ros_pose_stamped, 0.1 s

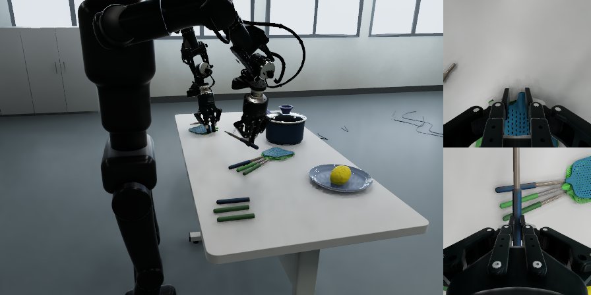R 380 -129 114, -2 28 -96, 95 31 7, 12. L 325 308 22, 12 -26 -96, -92 -40 0, 24. Camera 69 -1220 509, 18 92 -35, 98 -19 0
right_pose: {position: {x: 0.3798, y: -0.1295, z: 0.1138}, orientation: {x: -0.575, y: -0.805, z: -0.110, w: 0.093}}
right_gripper: {position: 0.0117}
left_pose: {position: {x: 0.3253, y: 0.3077, z: 0.0217}, orientation: {x: 0.828, y: -0.542, z: 0.120, w: 0.076}}
left_gripper: {position: 0.0238}

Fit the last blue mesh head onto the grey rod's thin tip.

right_pose: {position: {x: 0.3798, y: -0.1295, z: 0.1137}, orientation: {x: -0.574, y: -0.806, z: -0.110, w: 0.092}}
right_gripper: {position: 0.0000}
left_pose: {position: {x: 0.3212, y: 0.3125, z: 0.0219}, orientation: {x: 0.828, y: -0.543, z: 0.119, w: 0.076}}
left_gripper: {position: 0.0245}
